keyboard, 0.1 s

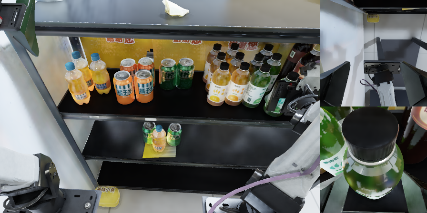R 403 430 470, 6 24 97, 100 1 -7, 83. L -291 182 346, 2 89 46, 100 0 -5, 87. Camera 790, 0 71 71, 100 0 0

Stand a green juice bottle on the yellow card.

R> a1 f1 s1 q1 j1 x42
